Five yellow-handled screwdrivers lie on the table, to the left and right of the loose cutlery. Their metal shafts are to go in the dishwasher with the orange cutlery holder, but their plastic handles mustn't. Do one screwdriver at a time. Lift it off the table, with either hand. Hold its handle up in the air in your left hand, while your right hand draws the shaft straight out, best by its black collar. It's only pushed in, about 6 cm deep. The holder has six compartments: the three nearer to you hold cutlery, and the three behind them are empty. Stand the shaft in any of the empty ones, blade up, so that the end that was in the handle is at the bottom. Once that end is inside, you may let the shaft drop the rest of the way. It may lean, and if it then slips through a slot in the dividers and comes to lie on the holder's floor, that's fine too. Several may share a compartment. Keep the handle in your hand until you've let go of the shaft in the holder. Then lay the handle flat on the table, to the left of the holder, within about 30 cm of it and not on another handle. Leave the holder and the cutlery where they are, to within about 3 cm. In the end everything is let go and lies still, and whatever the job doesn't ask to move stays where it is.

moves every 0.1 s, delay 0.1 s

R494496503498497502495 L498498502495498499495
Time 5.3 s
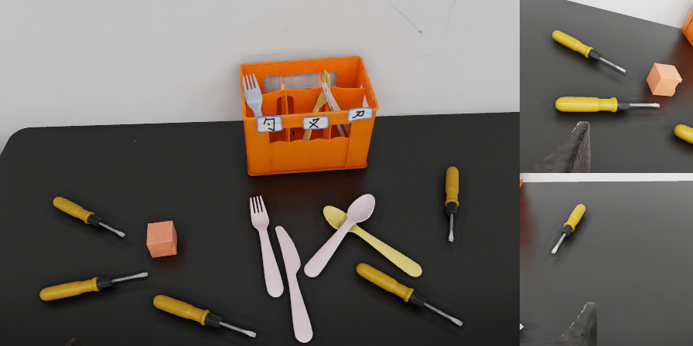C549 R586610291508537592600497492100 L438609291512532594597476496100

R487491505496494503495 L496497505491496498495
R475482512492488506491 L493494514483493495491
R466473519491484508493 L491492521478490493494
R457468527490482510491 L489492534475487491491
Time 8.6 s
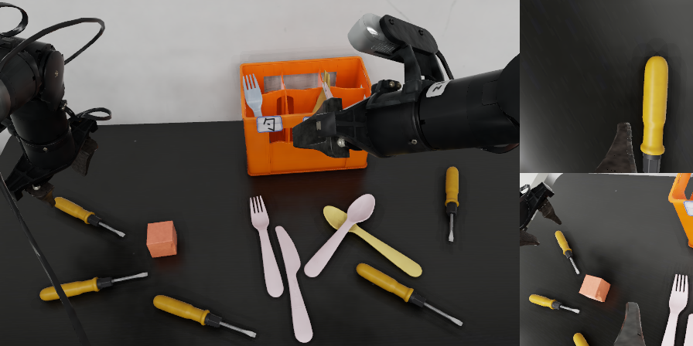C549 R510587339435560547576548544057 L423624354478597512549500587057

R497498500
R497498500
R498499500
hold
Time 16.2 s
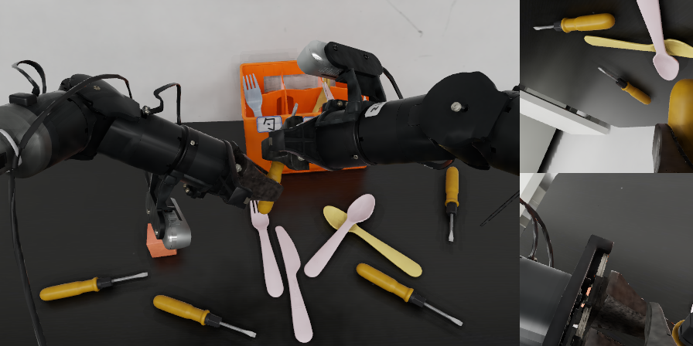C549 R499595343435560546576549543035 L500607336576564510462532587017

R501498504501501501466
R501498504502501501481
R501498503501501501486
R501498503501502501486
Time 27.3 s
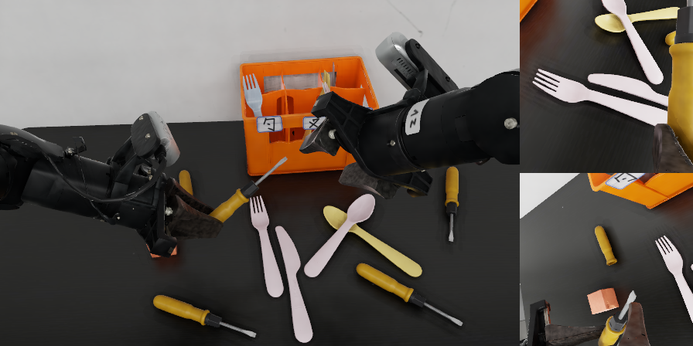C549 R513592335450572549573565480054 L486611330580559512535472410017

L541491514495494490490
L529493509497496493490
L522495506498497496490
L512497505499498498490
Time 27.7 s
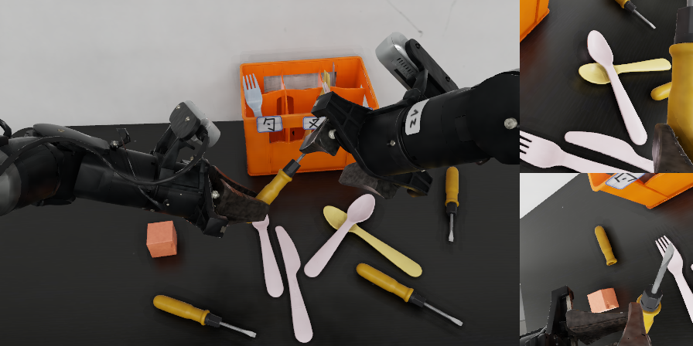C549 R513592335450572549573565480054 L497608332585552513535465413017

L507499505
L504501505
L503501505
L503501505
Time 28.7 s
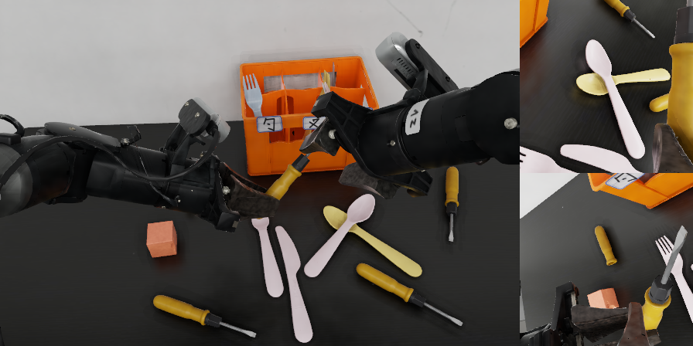C549 R513592335450572549573565480054 L498608333585551514536464414017

hold
hold
R494504506501501500491
R488509512501502500491
R484513516501502500484
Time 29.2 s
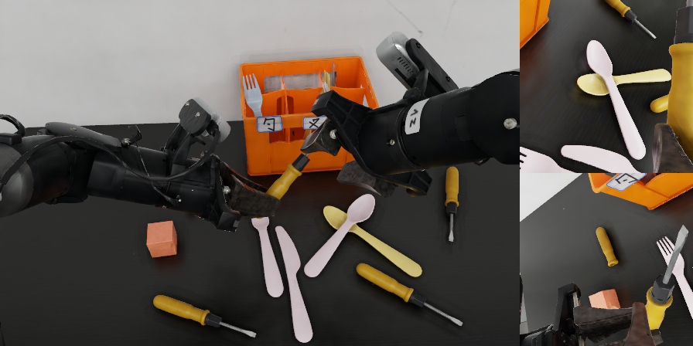C549 R512593336450571549573566479048 L498608333585551514536464414017

R482517517501500499488
R484514515501499499495
R487511512
R491506507
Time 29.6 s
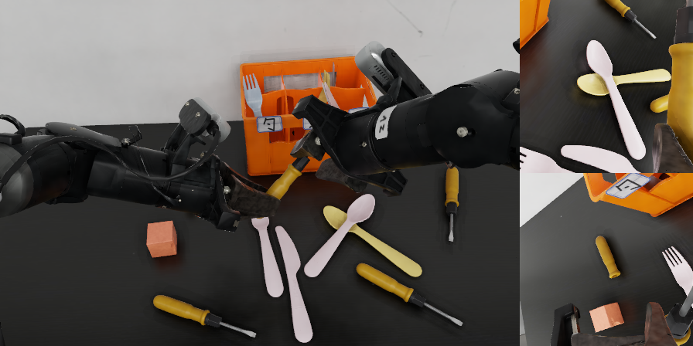C549 R508598341451571550572566477035 L498608333585551514536464414017

R494503504
R495501502501499499466
R495500502501499499466
R496500502501499499481
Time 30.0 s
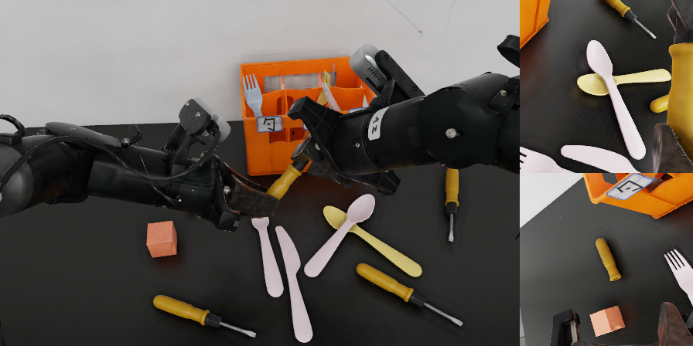C549 R507599342451571550572566477016 L499608333585551514536464414017

R497502502501499499489
R497502502501499499489
R497502502501499499489
R503496507
R510490512
R518483517
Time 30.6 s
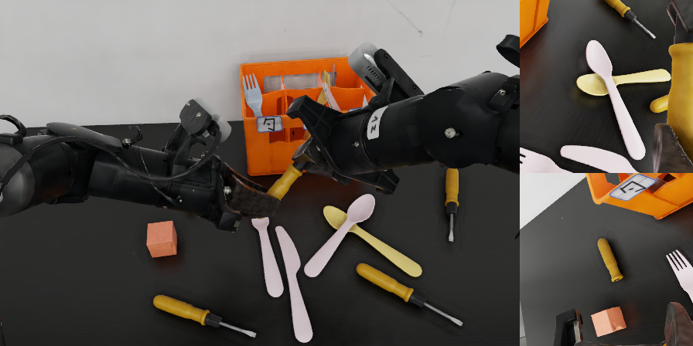C549 R507598342451571550572566478012 L499608333585551514536464414017

R526477523
R530474526 L499501499
R528474523501498498490 L500501498
R523476530508493492490 L500501498
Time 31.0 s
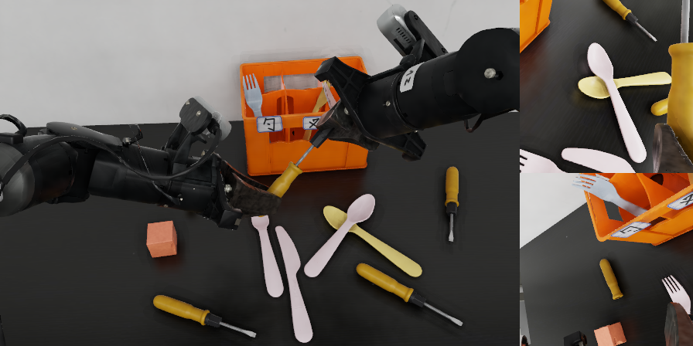C549 R517589351451570552572566478012 L499608334585551515537464414017

R518480537513489486490 L500501498
R516483549519486480490 L493502502499498503490
R517484557523486477490 L486504506497496506490
R522483555526486473490 L476506514495492510490
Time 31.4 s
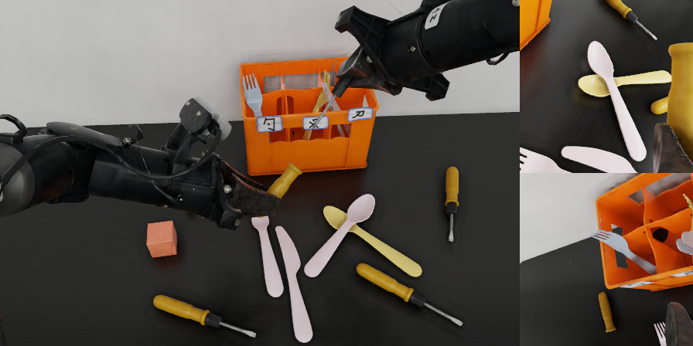C549 R522581366454566559582557500012 L498609334584553515538463415017

R526481549528486471490 L467505521495489514490
R520486555530490474490 L462506524495486515490
R513490565532494479490 L460506524495485516490
R502506561528496483490 L460507524496485516490
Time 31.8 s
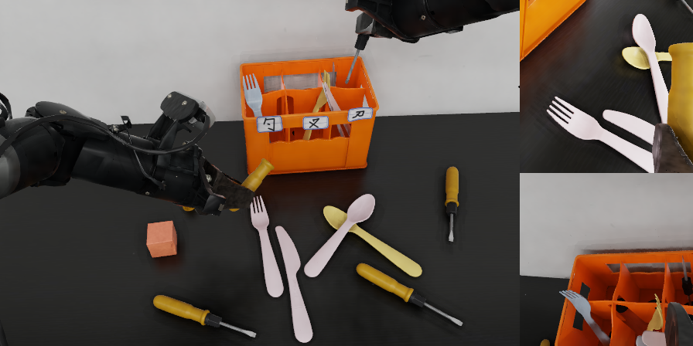C549 R529577384463557574592529524012 L487612340572566520554464424017

R494520551523496483490 L460506524496484516490
R492529534515496485490 L460508524496484516490
R490532523509495486490 L460509525496483516490
R491531513503495489490 L460512525497483515490
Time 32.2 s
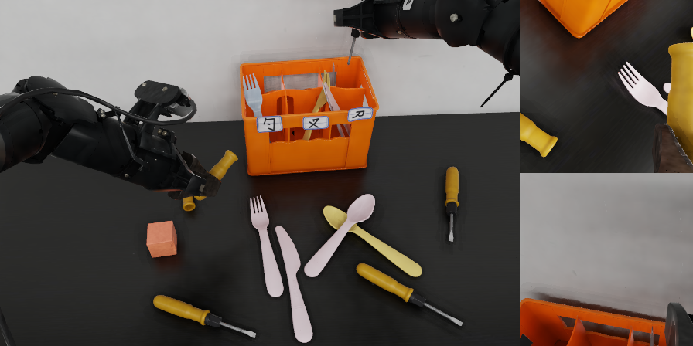C549 R529585396468548581595511530012 L477614346558577526569470434017

R493532509499496490490 L460514525497483515490
R495525506498497492490 L460516525497483515490
R495519505498498493490 L460517525498483515490
R496511502499498495490 L461520524498483515490
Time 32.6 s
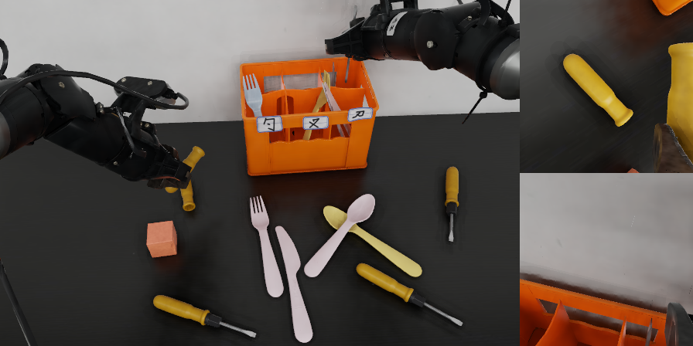C549 R528596399470552580594503533012 L464619353537588530585481451017

R496505501500498497490 L463522523498483515490
R496502500500498498517 L468526520498484514490
R497502500500499498517 L473529518498485514490
R501496496499500500512 L482528513499489510490
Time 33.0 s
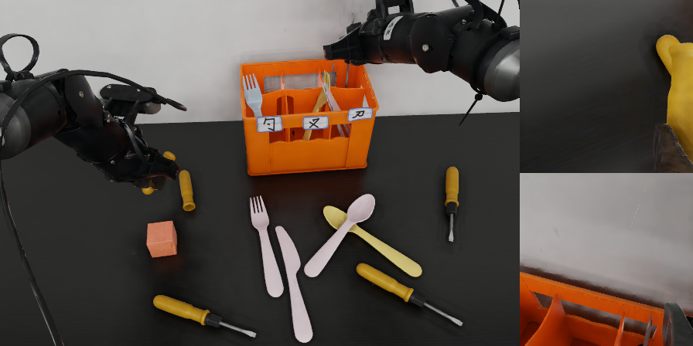C549 R528597399470553579594502534021 L454627358519593531594492466017

R505490492498502502500 L490525510500494507490
R503484476494504506500 L497519508502498504490
R501479462490505510500 L499516506502499502490
R495481445486506514500 L500514504
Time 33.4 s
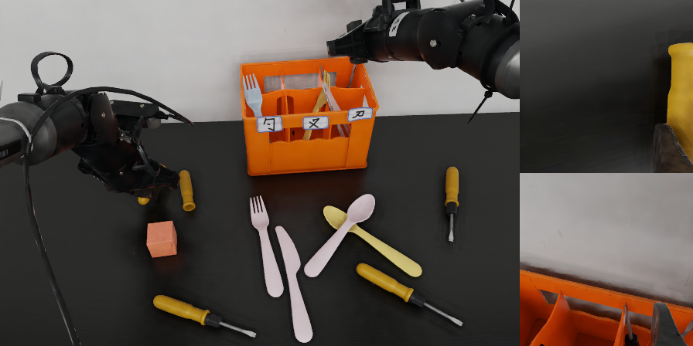C549 R529592394470555578595509530028 L450636361509595530596499474017

R489486434483507516500 L500514502
R485490427481507518510 L500509502
R485493425480508519510 L500505502
R485496426480508519511 L500504501501501501516
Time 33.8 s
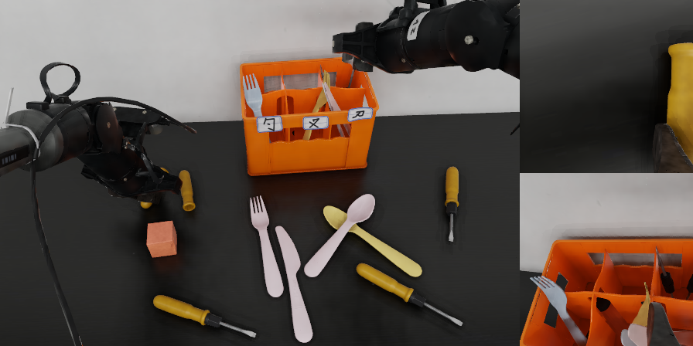C549 R526587375466561572594528520035 L450638361509595531597499474017

R483498428481508519506 L500504500501501501516
R481502435482506517509 L500504500500501501512
R480506442483505516506 L500503501
R481509454486504512509 L500494502501504500500
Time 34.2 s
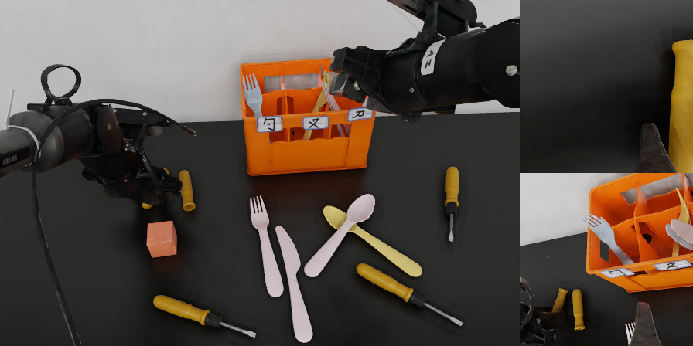C549 R521585352459566563586550504047 L450639361509595531597499474031

R482512463487504510506 L501485503501508500500
R487511475490503507500 L503470497501517501500
R491510483493502505500 L504456491501524501500
R494506490496501502500 L506451476501533502500
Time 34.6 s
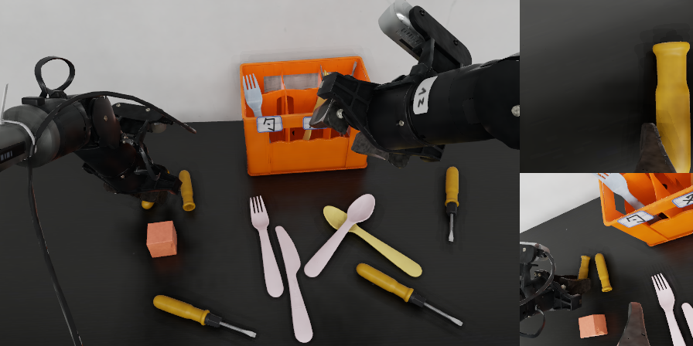C549 R515588340454568556580560492054 L452633360513595528592499460031

R496503494 L508453465500540503500
R497500497 L510470454498543504507
R498500498 L510487447496544504507
R499500498 L510497446496544504508
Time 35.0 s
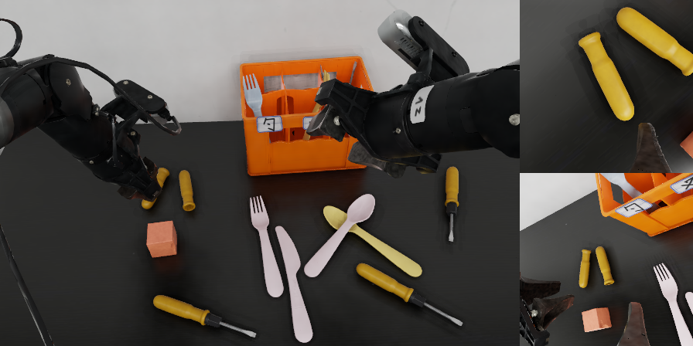C549 R515588339453569556578561490054 L455621347521596519565501424037

R498500498 L510499448497545503505
R499500498 L511498451498545502507
R499500498 L513497452499546502505
R499500498 L514501454499544501507
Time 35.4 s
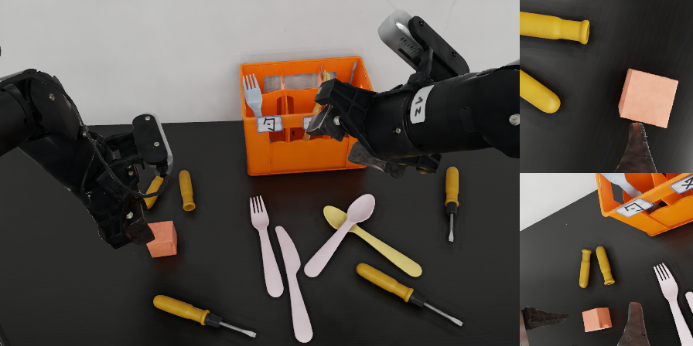C549 R515588339453569556578561490054 L457621332524597505520500402046

R499501498 L514504456499543500505
R499501498 L511507464499536499507
R498501498 L510508470499531499506
R498500498 L507507479500522499500
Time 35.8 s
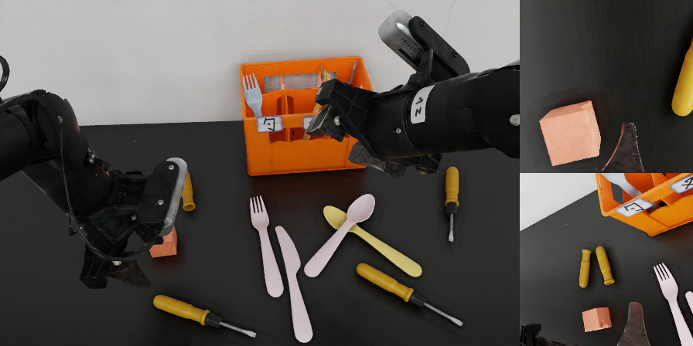C549 R515588339453569556578561490054 L461623320524597494478500402055

R498500499 L506505484500516499500
L504502490499509499500
L503500494500505499500
L502499496
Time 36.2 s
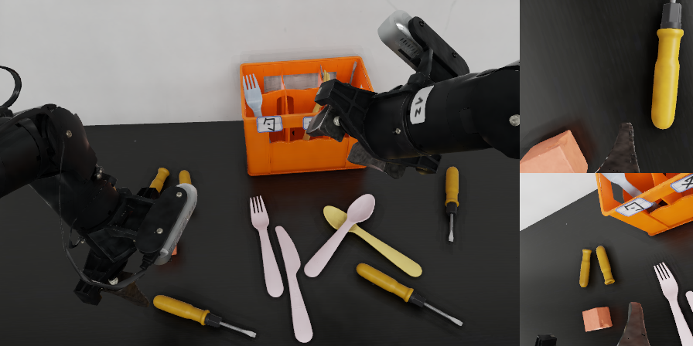C549 R515588339453569556578561490054 L462624317524597491466500406056

L501499496
L501499496
L501499496
L501499496
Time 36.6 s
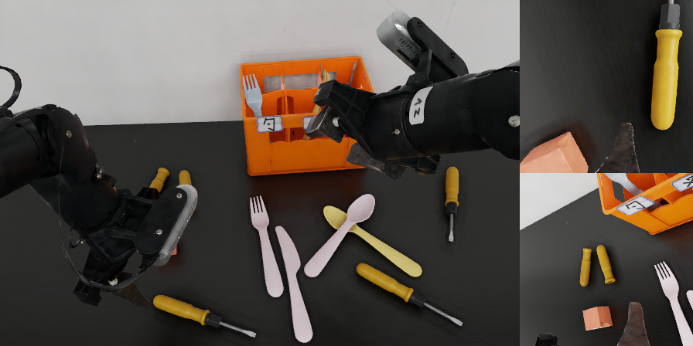C549 R514588339453569555578561490054 L462624317524597491466500406056

L501499496
L502499497
L501500497
L501500498
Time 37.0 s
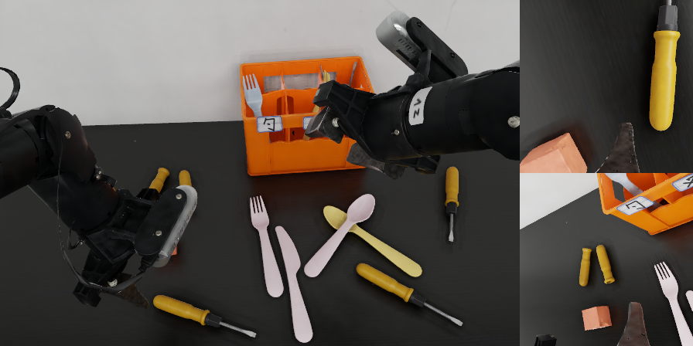C549 R514588339453569556579561490054 L462624316524597491465500406056

L501500498
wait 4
L502509498499501500495
L504518497499501500495
L506529497499502500492
L508537499500501501494
L507534501501501501494
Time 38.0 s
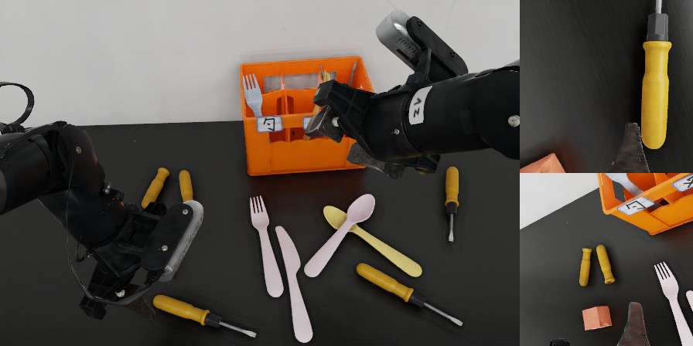C549 R514588339453569556579561490054 L464629314524596488463498407048

L506528502
L504521502
L503518502
L502513502500499500460
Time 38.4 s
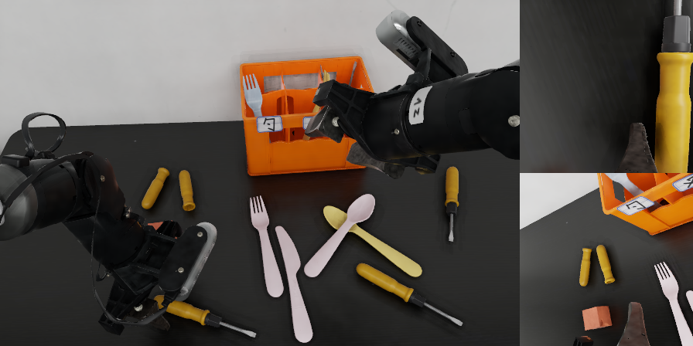C549 R514588339453569556579561490054 L466638313524597489462499407044

L501508502500499500460
L500505502500499500473
L499505502500500500484
L499505502500500501484
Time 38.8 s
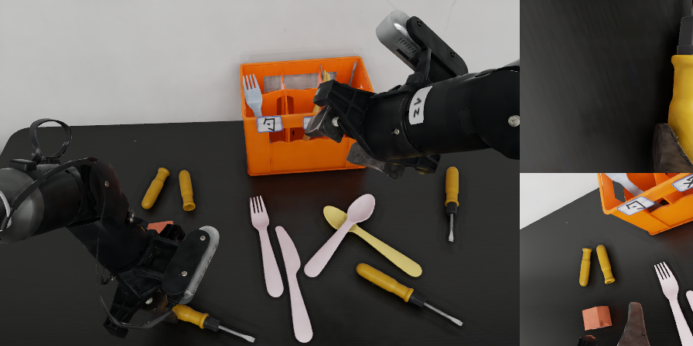C549 R514588339453569556579561490054 L466639313524596489463499407017

L499505502500500501484
L500498501499495498490
L501491501499492496490
L507478503498484491490
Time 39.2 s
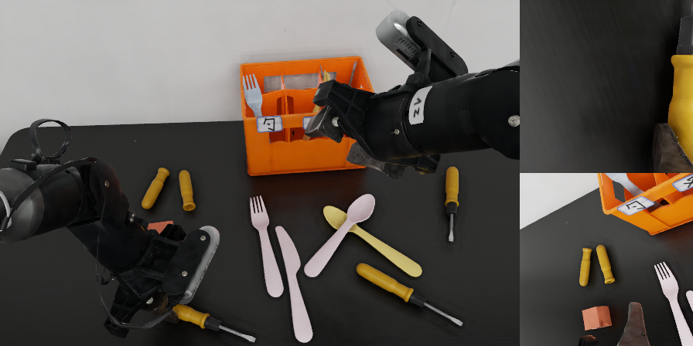C549 R514588339453569556579561490054 L467638313526596489464499407017

L512467506496478486490
L521460515494472480490
L529456525494469476490
L536456532492468473490
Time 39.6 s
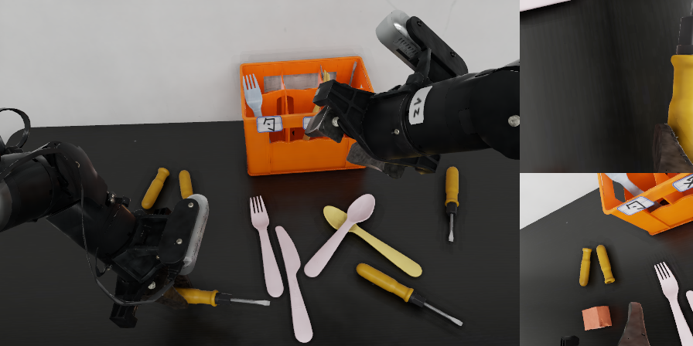C549 R514588339453569556579561490054 L472629315542590493486499401017

L540458533490469472490
L541464536488470472490
L541471540487470472490
L538476540488475474490
